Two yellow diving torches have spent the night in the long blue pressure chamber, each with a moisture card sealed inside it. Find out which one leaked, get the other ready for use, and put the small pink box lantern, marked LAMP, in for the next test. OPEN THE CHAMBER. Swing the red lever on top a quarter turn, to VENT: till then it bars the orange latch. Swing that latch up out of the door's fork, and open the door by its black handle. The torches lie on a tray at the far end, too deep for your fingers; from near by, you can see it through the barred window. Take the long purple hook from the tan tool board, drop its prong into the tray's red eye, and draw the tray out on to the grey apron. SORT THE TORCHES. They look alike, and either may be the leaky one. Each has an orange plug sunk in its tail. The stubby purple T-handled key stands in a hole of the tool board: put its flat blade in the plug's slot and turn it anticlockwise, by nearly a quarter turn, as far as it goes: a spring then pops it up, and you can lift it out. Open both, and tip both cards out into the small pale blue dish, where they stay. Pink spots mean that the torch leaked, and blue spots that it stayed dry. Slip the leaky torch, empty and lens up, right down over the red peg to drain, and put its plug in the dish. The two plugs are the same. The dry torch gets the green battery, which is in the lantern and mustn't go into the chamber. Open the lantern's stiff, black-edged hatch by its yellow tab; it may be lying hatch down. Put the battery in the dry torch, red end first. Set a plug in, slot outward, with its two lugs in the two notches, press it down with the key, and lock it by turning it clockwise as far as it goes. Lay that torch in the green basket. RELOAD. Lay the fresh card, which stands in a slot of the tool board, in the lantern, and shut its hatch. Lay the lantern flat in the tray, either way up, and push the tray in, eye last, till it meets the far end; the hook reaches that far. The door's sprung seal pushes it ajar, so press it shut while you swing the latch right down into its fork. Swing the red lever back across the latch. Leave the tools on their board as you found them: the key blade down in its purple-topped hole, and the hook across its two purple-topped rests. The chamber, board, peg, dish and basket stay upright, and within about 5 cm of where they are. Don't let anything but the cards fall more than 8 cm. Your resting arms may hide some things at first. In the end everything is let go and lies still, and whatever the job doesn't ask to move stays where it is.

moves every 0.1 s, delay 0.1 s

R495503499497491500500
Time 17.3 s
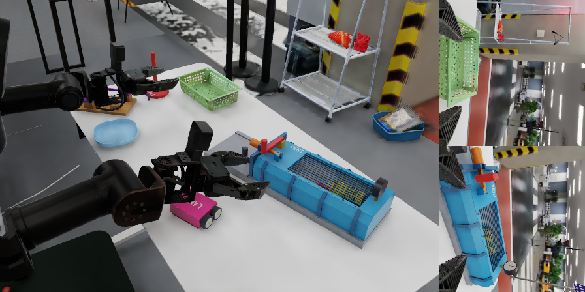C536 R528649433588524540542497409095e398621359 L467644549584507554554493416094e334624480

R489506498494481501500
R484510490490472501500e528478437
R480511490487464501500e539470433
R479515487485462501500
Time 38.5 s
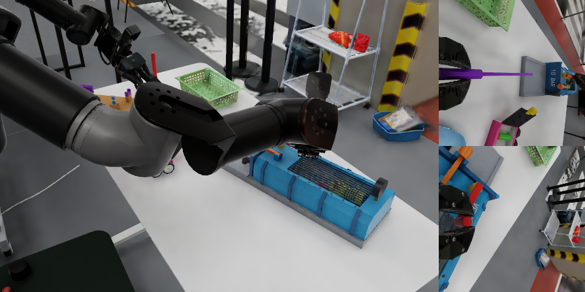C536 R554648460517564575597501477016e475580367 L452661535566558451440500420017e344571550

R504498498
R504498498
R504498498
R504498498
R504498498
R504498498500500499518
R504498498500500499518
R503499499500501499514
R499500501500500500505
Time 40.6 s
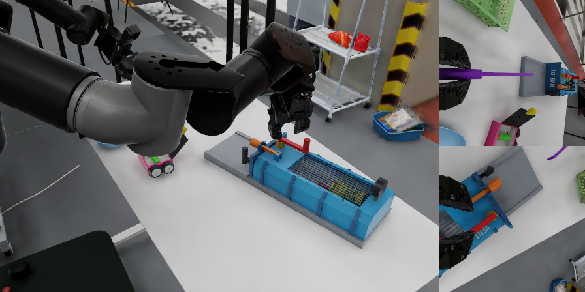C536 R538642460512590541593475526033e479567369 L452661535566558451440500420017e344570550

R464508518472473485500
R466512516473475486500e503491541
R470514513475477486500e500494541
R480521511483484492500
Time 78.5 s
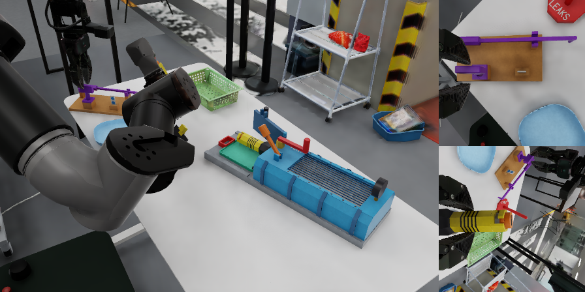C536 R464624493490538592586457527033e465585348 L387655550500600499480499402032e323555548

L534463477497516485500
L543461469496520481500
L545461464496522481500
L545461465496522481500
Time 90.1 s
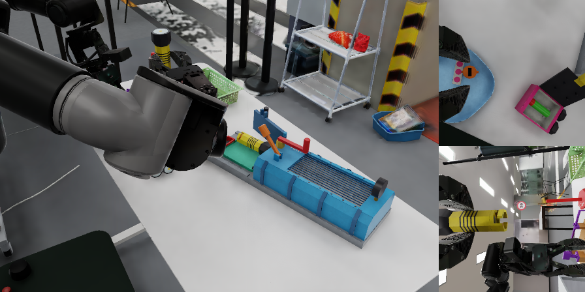C536 R463599489456491589410499455033e475570357 L426664511534592481456498410040e336575547

L527438496491515488515
L530438493489517487506
L530440495489517486500
L531440495488517486500
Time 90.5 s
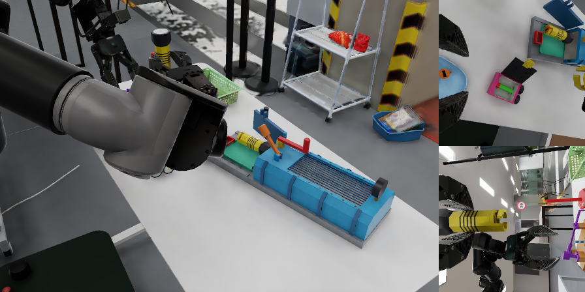C536 R463599489456491589410499455033e475570357 L438636507542579455433494426058e334567549

L531440495488517487500
L533439494488517486500
L532442493488516486500
L530445493488516487500
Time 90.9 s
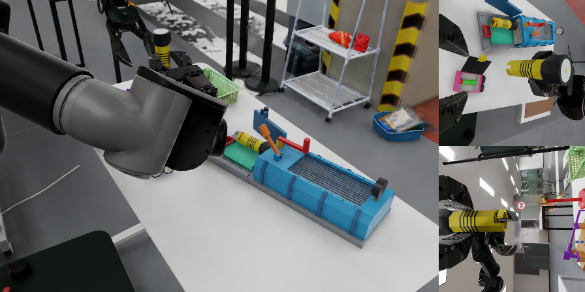C536 R463599489456491589410499455033e475570357 L450612503540560431415496447058e340568550

L525465489492511491500e530521497
L521484486495506494500e524519496
L513499482497503498500
L510507483
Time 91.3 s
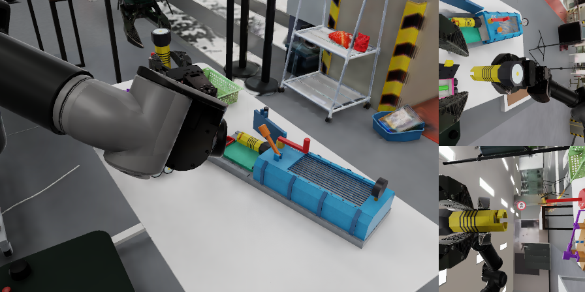C536 R463599489456491589410499455033e475570357 L458602498537550422410500457058e349574549

L505505489
L501502495
hold
hold
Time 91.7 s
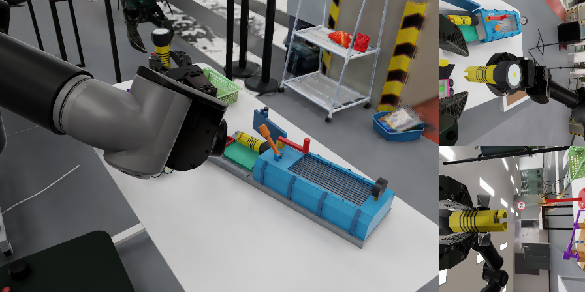C536 R463599489456491589410499455033e475570357 L459604496537550422409500458058e351576548

L502503495
L503505491499500500500
L505507486
L506509482499501499500
L507510480
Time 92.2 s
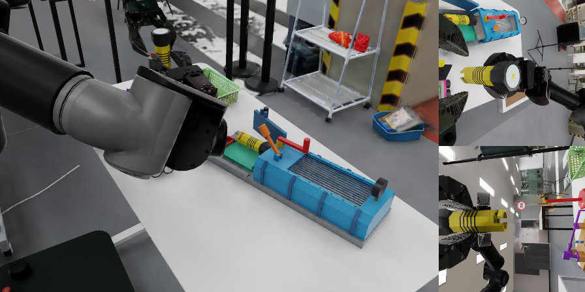C536 R463599489456491589410499455033e475570357 L462605492538549422410501457058e352577548

L507511480
L505509484499500500500
L503507487
L501504493499501500460
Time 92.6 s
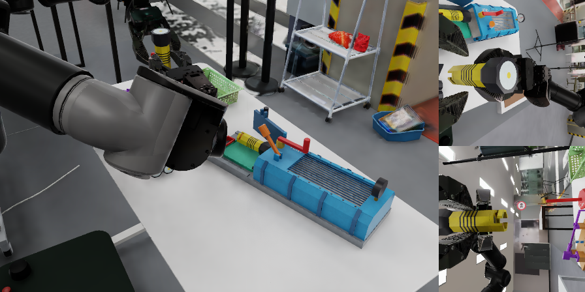C536 R463599489456491589410499455033e475570357 L465609485538548421410501457058e355580546

L499502496499501500460
L499502499500500500460
L500501500500500500469
L500501500500500500468
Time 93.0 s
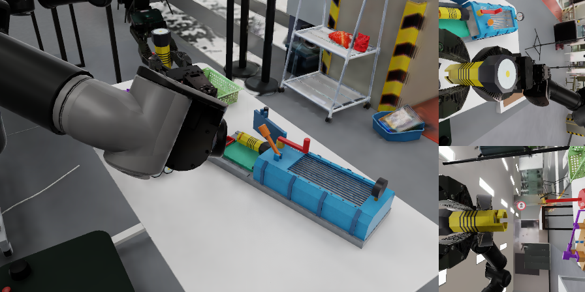C536 R463599489456491589410499456033e475570357 L465609484537548421409501458033e356581546

L500501500500500500468
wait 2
R500500500500500500529
R500500500500500500529
R500500500500500500526
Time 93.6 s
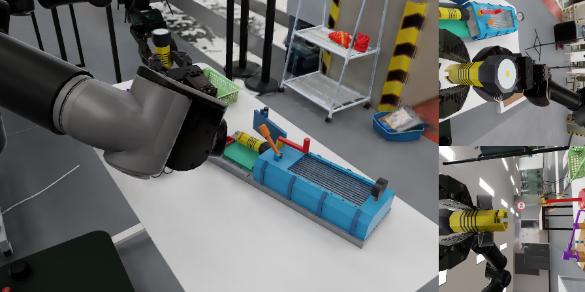C536 R463599489456491589410499456042e475570357 L465609485538548421409501458033e356581546

R500501500500500500512
hold
hold
hold
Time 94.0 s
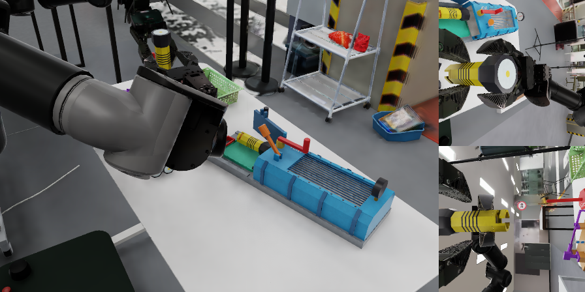C536 R462599489456491589410499456061e475570356 L465609484537548421409501458033e356581546

hold
R505502491
R509502482
R517504470
R519505463
R517505471 L497501515500495500490
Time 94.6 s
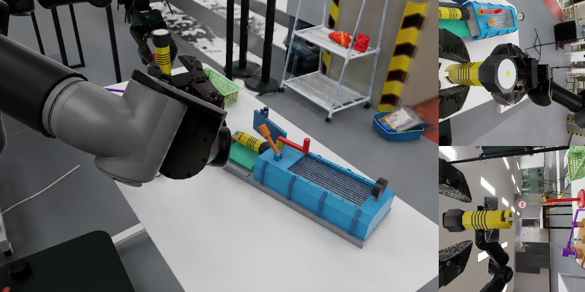C536 R466599480455490589411500455061e474569352 L465609484537548421409501458033e355580546

R511504482 L493503531500489500490
R504501492 L488507553501483501490
R503502497 L485508563500480501490
L484509569501478501490
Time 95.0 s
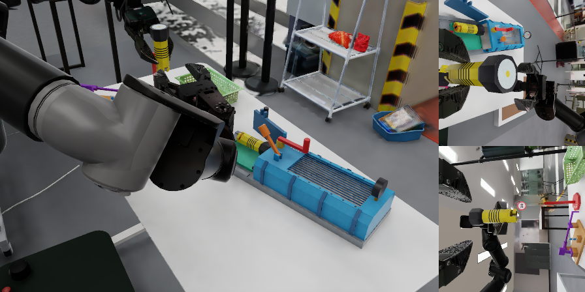C536 R470601473456491589410499455061e472569348 L461611503554547430421501439033e342574548

L483510568501478501490
L483510567501478501490
L483511568500478502490
L482511568500478502490
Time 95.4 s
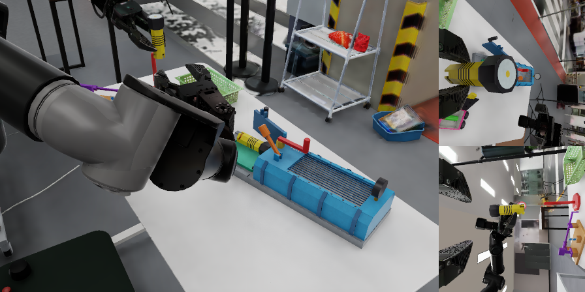C536 R470601473456491589410499456061e472569348 L456614531573548451445500417033e327562548

L482511569501478501490
L481512568501478502490
L481513567500478502490
L482511566500479502490
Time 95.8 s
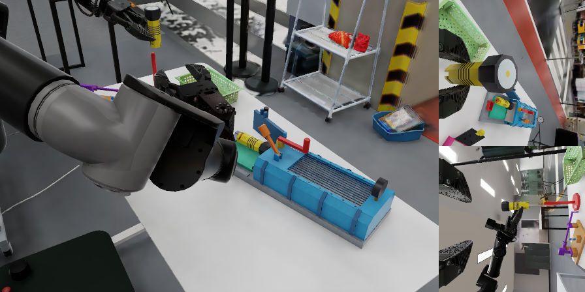C536 R470601473456491589410499456061e472569348 L451616556584548474471500404033e321553547

L482511565501479502490
L487511549501484501490
L490513533500489501490
L495517516500494500490
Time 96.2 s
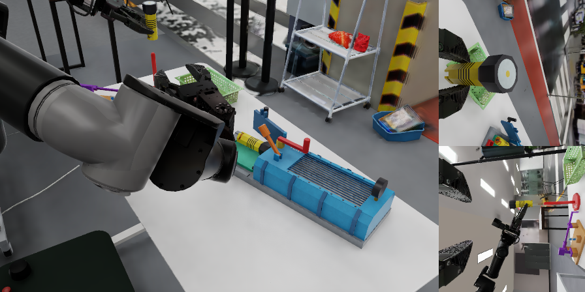C536 R470601473456491589410499456061e472569348 L445620579587550497497500400033e319550546

L498520506
L498515500
L498506500
hold
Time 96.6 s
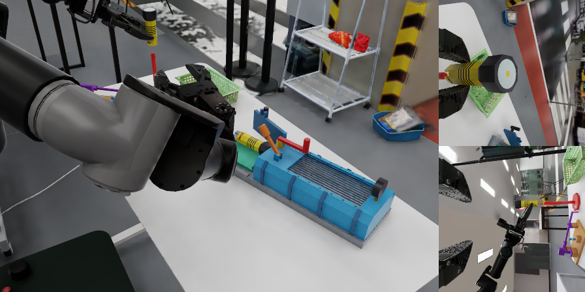C536 R470601473456491589410499456061e472569348 L444626582587549500500500400033e320553546

hold
hold
L499508499
L499516498
L499523497
